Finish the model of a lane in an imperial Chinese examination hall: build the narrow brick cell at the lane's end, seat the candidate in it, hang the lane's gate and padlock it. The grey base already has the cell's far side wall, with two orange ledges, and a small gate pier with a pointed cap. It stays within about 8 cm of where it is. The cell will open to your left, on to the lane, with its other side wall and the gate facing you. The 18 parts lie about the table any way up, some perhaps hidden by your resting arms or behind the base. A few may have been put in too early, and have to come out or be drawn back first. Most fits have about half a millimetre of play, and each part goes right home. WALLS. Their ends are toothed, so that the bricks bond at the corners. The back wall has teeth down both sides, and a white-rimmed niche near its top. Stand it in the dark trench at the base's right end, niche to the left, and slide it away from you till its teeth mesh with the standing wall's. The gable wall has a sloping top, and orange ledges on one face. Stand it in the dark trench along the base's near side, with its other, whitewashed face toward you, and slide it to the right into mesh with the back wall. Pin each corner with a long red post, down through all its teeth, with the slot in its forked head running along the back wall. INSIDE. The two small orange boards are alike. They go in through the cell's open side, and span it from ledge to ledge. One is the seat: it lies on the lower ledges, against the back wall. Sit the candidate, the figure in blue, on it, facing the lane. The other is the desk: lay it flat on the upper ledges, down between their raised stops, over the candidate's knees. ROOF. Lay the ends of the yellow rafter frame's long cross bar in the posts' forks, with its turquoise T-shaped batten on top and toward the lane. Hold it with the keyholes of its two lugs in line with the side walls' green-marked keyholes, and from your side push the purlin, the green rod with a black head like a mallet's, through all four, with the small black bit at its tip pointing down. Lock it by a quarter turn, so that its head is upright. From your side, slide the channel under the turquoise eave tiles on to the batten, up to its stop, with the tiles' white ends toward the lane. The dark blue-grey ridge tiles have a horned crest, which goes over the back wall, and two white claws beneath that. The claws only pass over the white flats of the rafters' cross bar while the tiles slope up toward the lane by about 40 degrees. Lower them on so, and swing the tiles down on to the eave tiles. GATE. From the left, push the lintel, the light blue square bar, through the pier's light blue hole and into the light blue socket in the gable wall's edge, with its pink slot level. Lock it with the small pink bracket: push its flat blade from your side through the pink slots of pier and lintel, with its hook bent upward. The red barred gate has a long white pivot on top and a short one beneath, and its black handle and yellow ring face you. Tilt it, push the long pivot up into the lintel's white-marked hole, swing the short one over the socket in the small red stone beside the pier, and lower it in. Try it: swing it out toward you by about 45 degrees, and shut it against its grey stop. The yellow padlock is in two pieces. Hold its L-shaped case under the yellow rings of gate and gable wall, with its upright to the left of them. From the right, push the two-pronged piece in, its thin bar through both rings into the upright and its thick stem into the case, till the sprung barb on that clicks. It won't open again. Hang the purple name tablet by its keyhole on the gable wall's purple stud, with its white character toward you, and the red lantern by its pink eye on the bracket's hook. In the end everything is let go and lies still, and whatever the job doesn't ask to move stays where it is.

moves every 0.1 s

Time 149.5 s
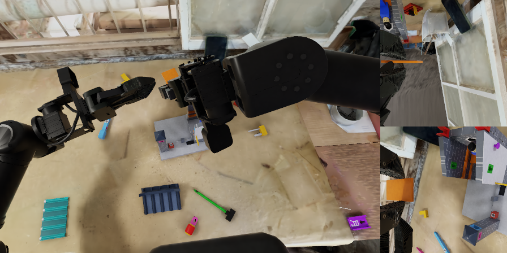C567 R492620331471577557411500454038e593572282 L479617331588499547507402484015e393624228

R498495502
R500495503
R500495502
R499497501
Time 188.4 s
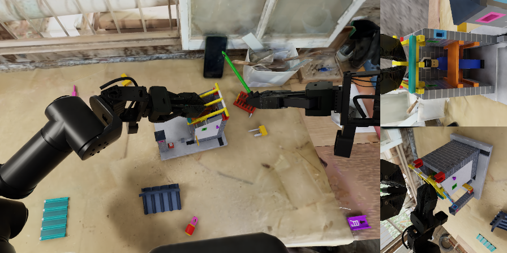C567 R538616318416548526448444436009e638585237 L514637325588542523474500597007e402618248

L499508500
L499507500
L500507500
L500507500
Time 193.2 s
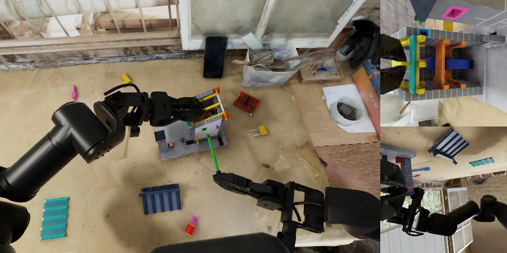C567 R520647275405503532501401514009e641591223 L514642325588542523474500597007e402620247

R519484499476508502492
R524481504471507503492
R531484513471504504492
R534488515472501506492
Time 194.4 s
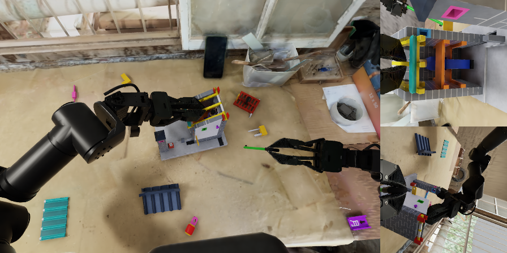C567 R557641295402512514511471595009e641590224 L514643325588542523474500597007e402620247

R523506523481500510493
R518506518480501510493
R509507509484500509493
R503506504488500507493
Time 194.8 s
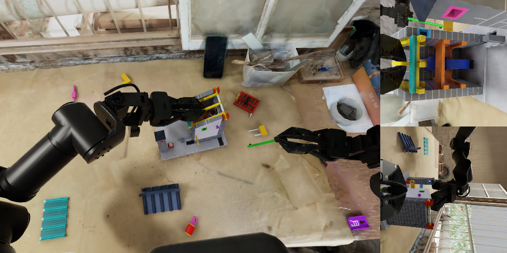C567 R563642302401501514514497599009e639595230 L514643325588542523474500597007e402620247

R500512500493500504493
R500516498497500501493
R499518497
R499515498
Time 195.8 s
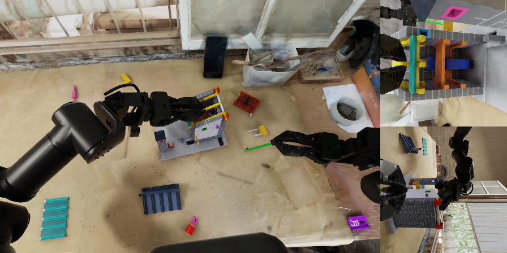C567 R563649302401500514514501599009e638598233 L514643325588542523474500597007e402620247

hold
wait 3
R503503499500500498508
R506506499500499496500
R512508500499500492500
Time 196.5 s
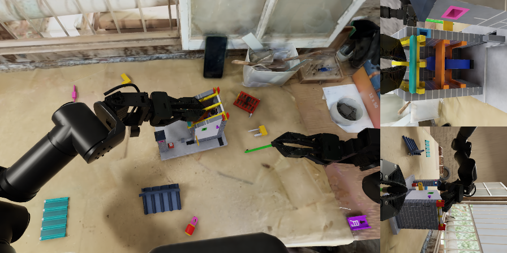C567 R564650301401504513513501599009e638597232 L514643325588542523474500597007e402620247

R516510499498501488500
R515509499498501487500
R512505500499500488500
R510503501499500488500
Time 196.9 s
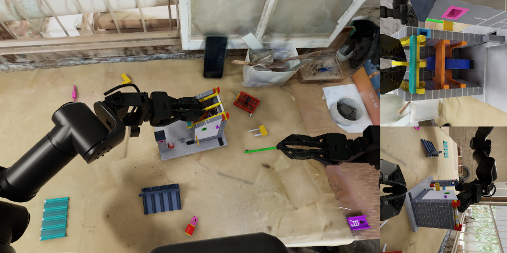C567 R569655300403522512513502599009e640592227 L514643325588542523474500597007e402620247

R510503501499501488500
R509502501499501488500
R509502501499501489500
R508502502500500489500
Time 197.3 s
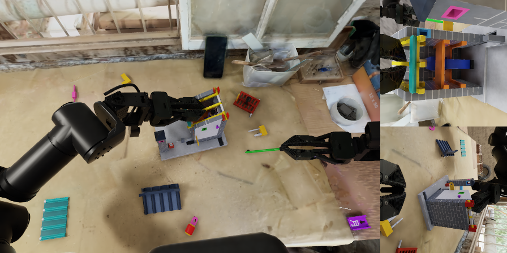C567 R573657300408538512513502599009e641588223 L514643325588542523474500597007e402620247

R508503501499500488500
R507502502499501488500
R507501502500501488500
R506502501500500488500
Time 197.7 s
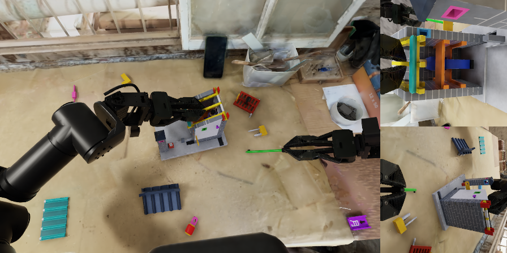C567 R575660300416554511514501599009e642584219 L514643325588542523474500597007e402620247

R506502501499500489500
R506502501499500489500
R506503501500500488500
R505503502500500488500
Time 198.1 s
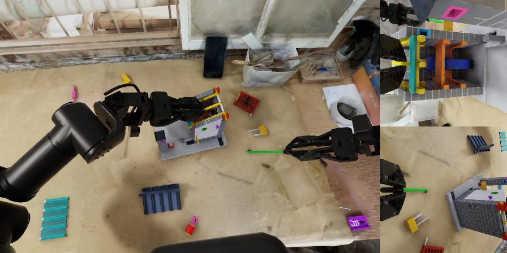C567 R578662300427567509514501599009e642582217 L514643325588542523474500597007e402620247

R504503502499500488500
R504502501499500488500
R504502501500500489500
R504502501500500489500
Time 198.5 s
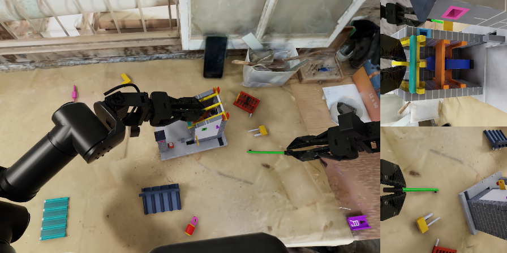C567 R580664299439579508514501599009e642581217 L514643325588542523474500597007e402620247

R504503501499500488500
R502503502499500488500
R500503501499499489500
R500503500500499489500
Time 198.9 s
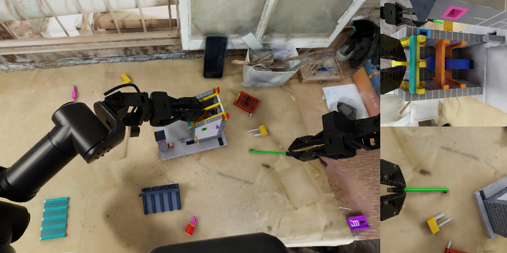C567 R582667299454588506515501599009e641582220 L514643325588542523474500597007e402620247

R501503500500499489500
R501503501499499488500
R501503501499499488500
R498502501500499492500
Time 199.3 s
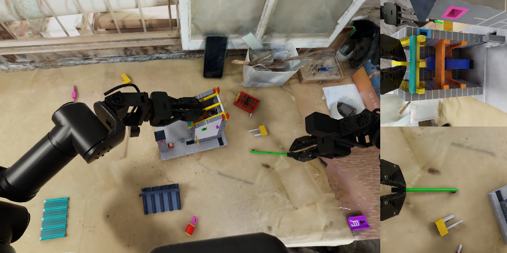C567 R584669299469595505514500599009e641584225 L514643325588542523474500597007e402620247

R498501500500500494500
R499500500500500497500
R497498501
R500499501
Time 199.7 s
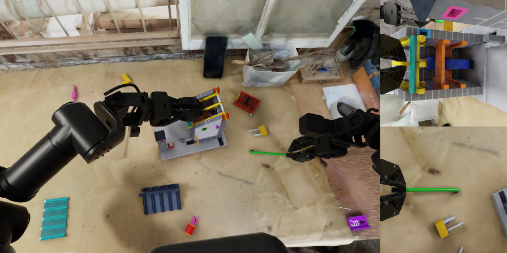C567 R583669299473596504514499599009e641585227 L514643325588542523474500597007e402620247

R500499502
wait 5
R501501500
R501503500500500502500
R501505499500500503500
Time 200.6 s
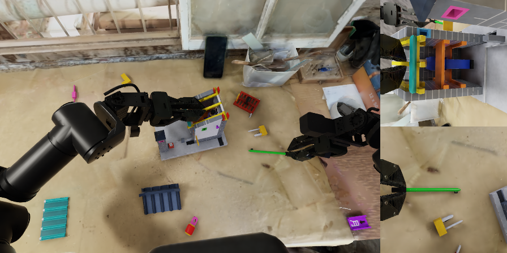C567 R583669300471596505513499599009e641584226 L514643325588542523474500597007e402620247

R503506498500500503500
R502506498500500503500
R502506498500501504500
R502506498500501503500
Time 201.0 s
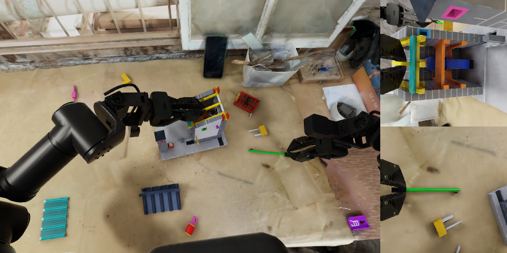C567 R584671300466594506514499599009e641584224 L514643325588542523474500597007e402620247

R503506498500501503500
R501504498500500502514
R502503498
R501502499
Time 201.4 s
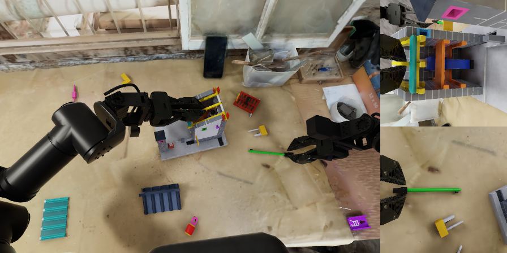C567 R584672300464593506514499599019e641584223 L514643325588542523474500597007e402620247

R501501499500500500495
R500501499500500500495
R500501499500500500495
R500501499500500500495
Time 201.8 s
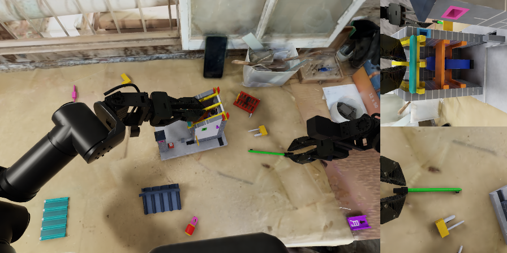C567 R584672299465593506514499599015e641583223 L514643325588542523474500597007e402620247

hold
hold
hold
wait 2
R501501500
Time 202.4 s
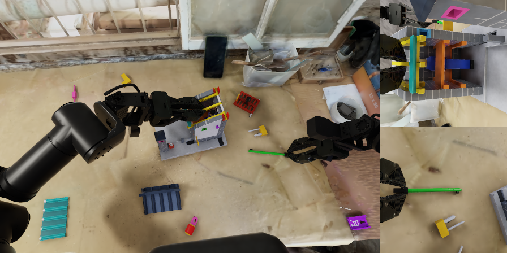C567 R584672299464593506514499599012e641583223 L514643325588542523474500597007e402620247

R502501500500500502500
R503502500500500503500
R506503499500501503500
R506506499
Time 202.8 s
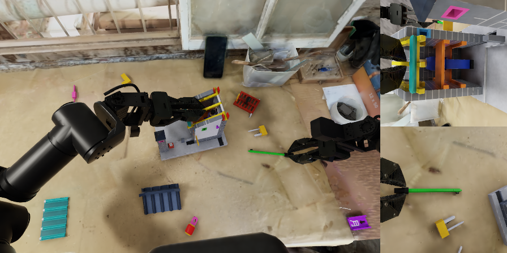C567 R585673299461592506514499599012e641583222 L514643325588542523474500597007e402620247

R507508499
R506508499
R506508499
R504508500
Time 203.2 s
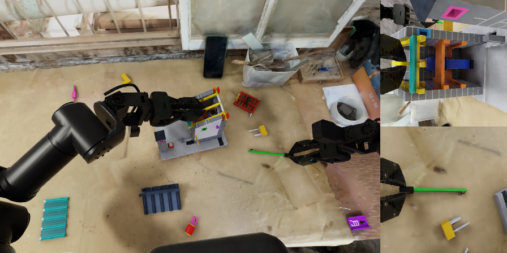C567 R587676299461592506514499599012e641583222 L514643325588542523474500597007e402620247

R501507500
R499506501
R499505501
R499503501
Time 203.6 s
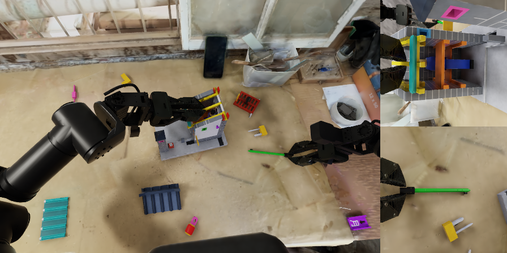C567 R587678299461592506514499599012e641584222 L514643325588542523474500597007e402620247

hold
hold
hold
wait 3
R501500500500500500488
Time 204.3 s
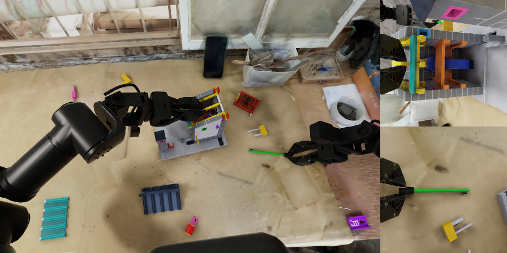C567 R587678299461592506514499599010e641584222 L514643325588542523474500597007e402620247

R501500500500500500488
R500500500500500500493
R500500500500500500493
R500500500500500500493
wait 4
R500494500
R500489500
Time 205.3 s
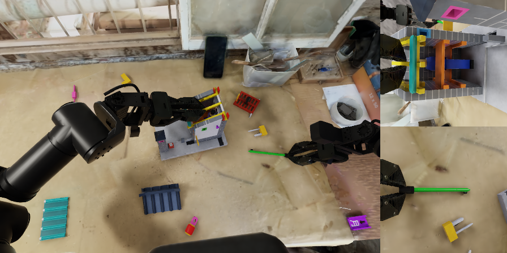C567 R587678299461592506514499599009e641583222 L514643325588542523474500597007e402620247

R499480500500501501492
R498475500499502502492
R492466497497509505492
R485459494496516508492
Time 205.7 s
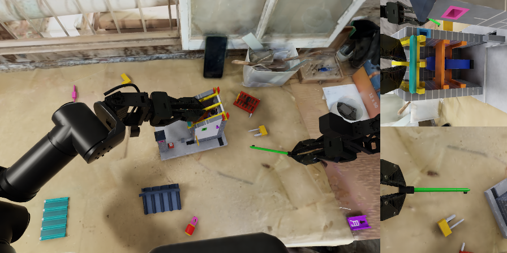C567 R584667297456590506524505597009e642581218 L514643325588542523474500597007e402620247

R477456490496520511493
R473457487496522513493
R470468484497523515493
R468477483499524516493
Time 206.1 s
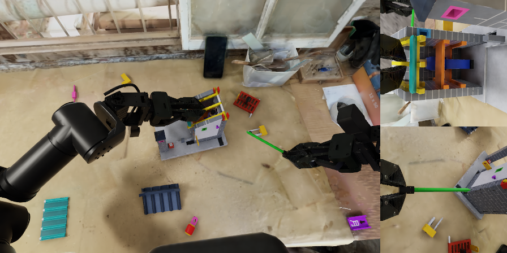C567 R572653291442580517551519584009e641577208 L514643325588542523474500597007e402620247

R465490477498526518493e492484456
R461497474497527521493e489482452
R461507468494527524493
R459509468493526527493
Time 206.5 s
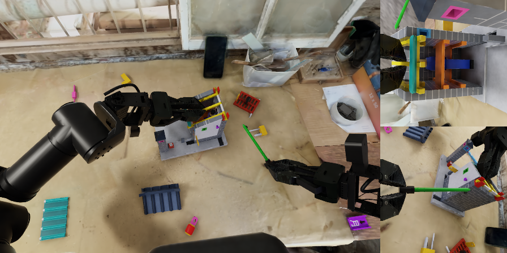C567 R556651283430560540569542559009e638573192 L514643325588542523474500597007e402620247

R458506469490522529493
R457502471488519530492
R457495476485516531492
R455490477483512533492e509513522
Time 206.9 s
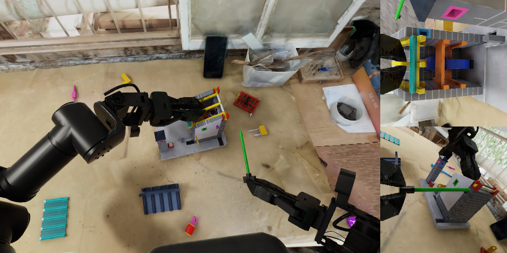C567 R539650274422535552556577531009e637576189 L514643325588542523474500597007e402620247

R455485482482505533492e513517536
R455485483480500533492
R462489495483494528493
R467496502486488524493
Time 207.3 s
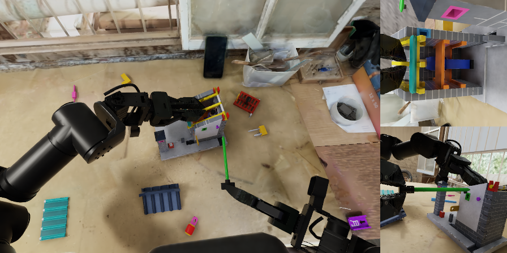C567 R524645269411512544516598506009e641584206 L514643325588542523474500597007e402620247

R479503513492486517493
R487509517496486512493
R494509517498490507493
R497506512499493504493
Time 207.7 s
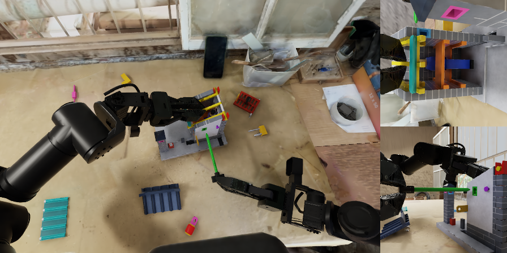C567 R519648274404501529500600500009e641593225 L514643325588542523474500597007e402620247

R499501506500496502493
R499500504
R499498501
R500498501
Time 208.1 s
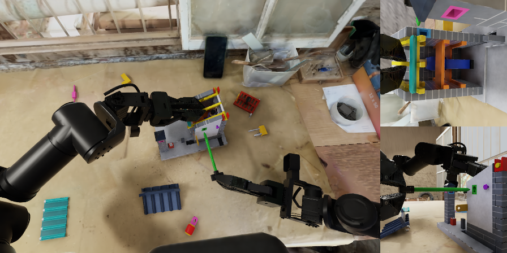C567 R519649275403500526500600500009e640593227 L514643325588542523474500597007e402620247

R500498501
R500498501
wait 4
R501499501
R502499503
R501500504
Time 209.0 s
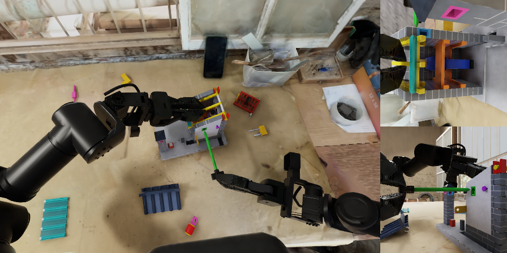C567 R520648276404499526499600500009e640593227 L514643325588542523474500597007e402620247

R500500504
R499500503
R499501504
R498501503
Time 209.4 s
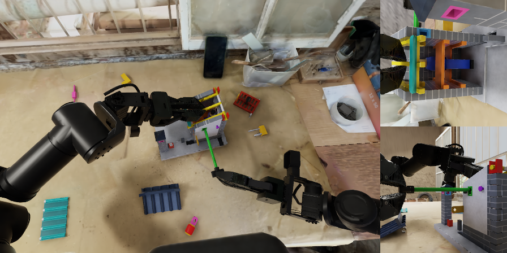C567 R520648278404499527499600500009e640593228 L514643325588542523474500597007e402620247

R498500503
R499500503
R499501503
R499501503
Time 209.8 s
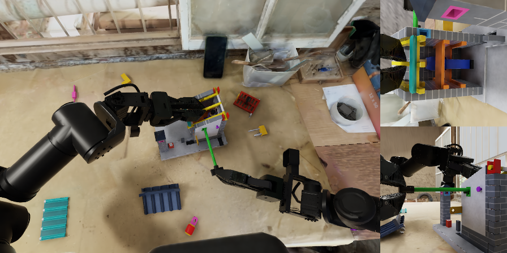C567 R519648279404499526499600500009e640594229 L514643325588542523474500597007e402620247

R499501504
R499501504
R499501504
R499500504
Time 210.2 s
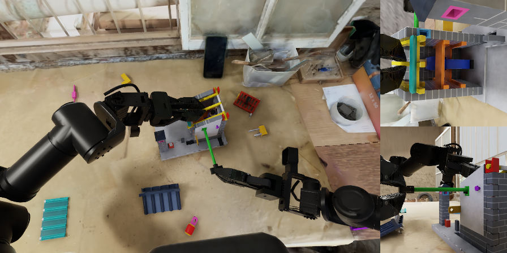C567 R519648280403499526499600500009e639594230 L514643325588542523474500597007e402620247

R499500504
R500500503
R500500502
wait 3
R500500503500499500493
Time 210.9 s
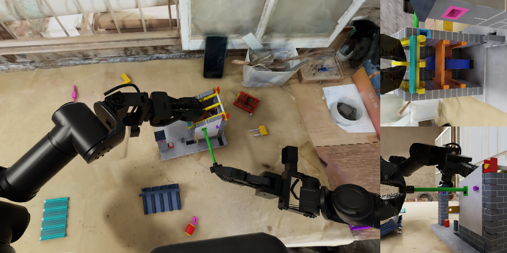C567 R519648281403499526499600500009e639594231 L514643325588542523474500597007e402620247

R499500504
R499500505
R499500504
R499500504
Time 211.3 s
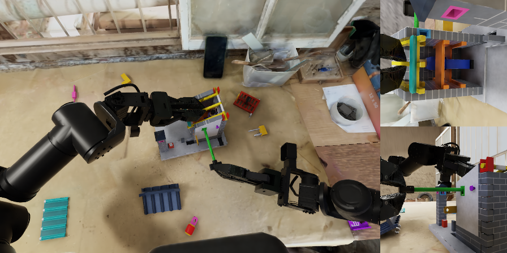C567 R518648283403499525499600500009e639594233 L514643325588542523474500597007e402620247

R499500504
R499500504
R499500505
R499499506
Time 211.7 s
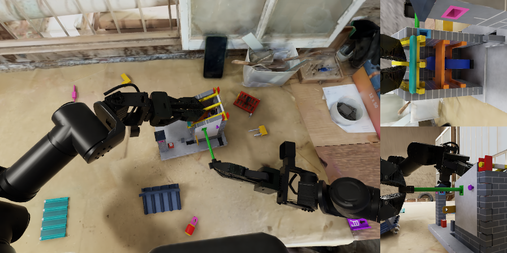C567 R518648284403499525499600499009e638595234 L514642325588542523474500597007e402620247

R499499507
R499500507
R500500506
R500500506
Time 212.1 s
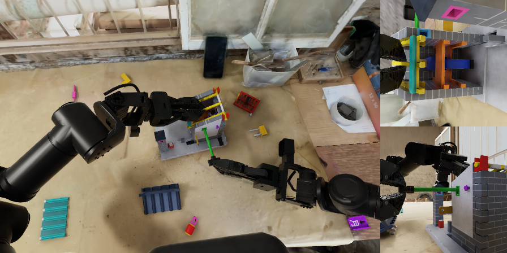C567 R518648286403499525499600499009e638595235 L514642325588542523474500597007e402620247

R500500506
R500500504
R500500503
R500500502
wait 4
R500500504
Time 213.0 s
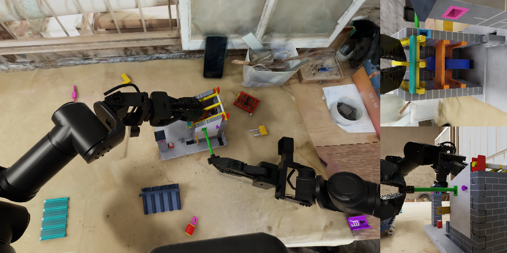C567 R517648287403499525499600499009e638595236 L514642325588542523474500597007e402620247

R499500508
R498500510
R498500512
R497500511
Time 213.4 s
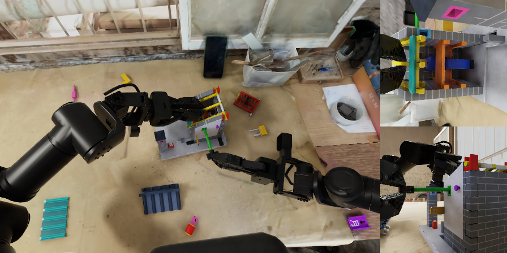C567 R517648291403499525499600500009e637596239 L514642325588542523474500597007e402620247

R497500511
R497500510
R496500509
R496500509
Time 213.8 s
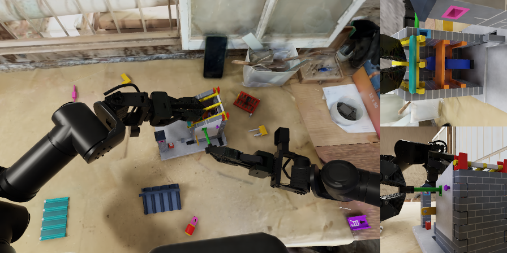C567 R515648295403499526499600500009e635596242 L514642325588542523474500597007e402620247

R496500508
R497500506
R498500504
R498500503
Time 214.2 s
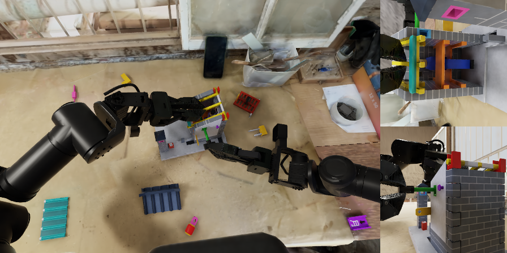C567 R515649298403499526499600500009e634597244 L514642325588542523474500597007e402620247

R498500503
R498500503
R498500503
R498500503
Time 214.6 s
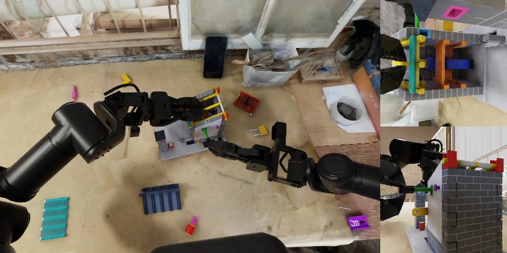C567 R514649299403499526499600500009e634597245 L514642325588542523474500597007e402620247

R498500503
R498500503
R499500503
R499500502
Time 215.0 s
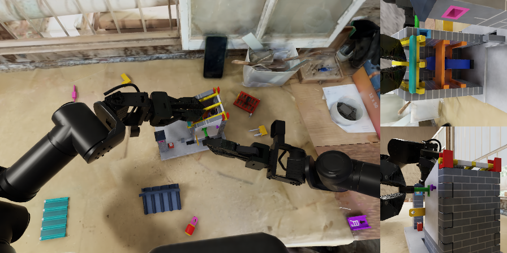C567 R514648301403499526499600500009e633597246 L514642325588542523474500597007e402620247

R499500503
R499500503
R498500503
R498500503
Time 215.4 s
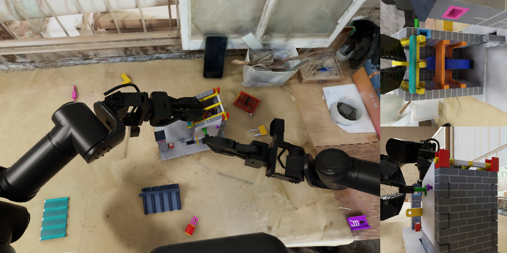C567 R513648302403499526499600500009e633597247 L514642325588542523474500597007e402620247

R499500503
hold
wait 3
R499500501
R499500503500501500493
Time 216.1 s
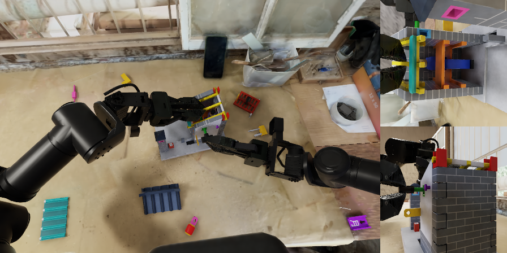C567 R513649303403499525499600500009e632597248 L514642325588542523474500597007e402620247

R498500505
R498500506
R498500506
R498500507
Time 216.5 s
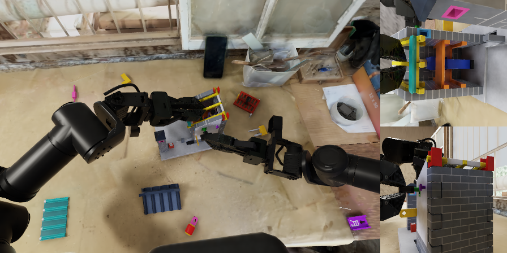C567 R512649305403499526499600500009e631597249 L514642325588542523474500597007e402620247

R498500506
R498500505
R498499505
R498499506
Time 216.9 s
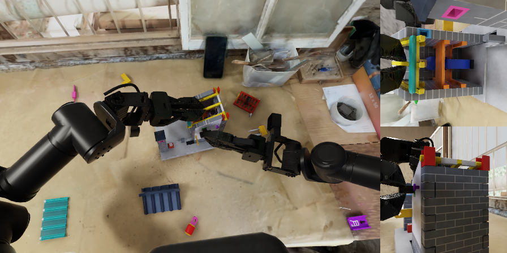C567 R512649307403499526499600500009e631598251 L514642325588542523474500597007e402620247

R499500503
R500500500
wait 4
R500500500501500497492
R500500500502500494492
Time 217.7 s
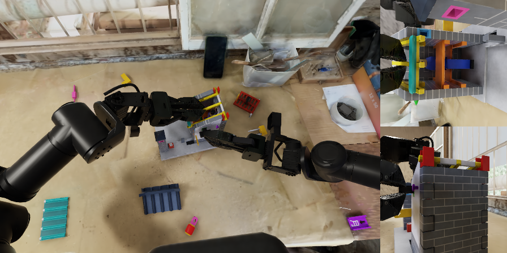C567 R512649307403502526502600500009e631597250 L514642325588542523474500597007e402620247

R500501500503500488492
R500501500505499482492
R501501500506498479493
R501501500505498478492
